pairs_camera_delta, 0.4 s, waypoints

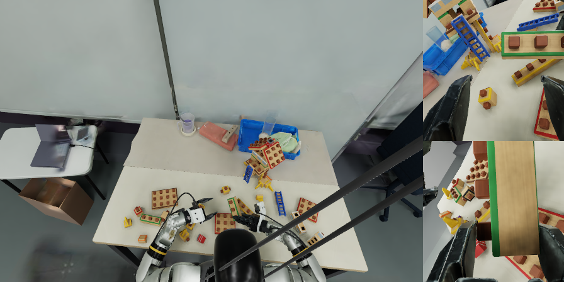R 113 326 915, -84 -15 52, 51 10 86, 43. L 5 272 885, 87 -23 44, 33 93 -15, 53. Camera 1016, 3 -66 -75

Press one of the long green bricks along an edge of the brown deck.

R: position x=-21 y=-11 z=-1 rotation rx=+0.9 ry=-6.3 rz=-0.7 grip=-43 | L: position x=+2 y=-2 z=-1 rotation rx=+0.8 ry=+0.1 rz=+0.6 grip=+1
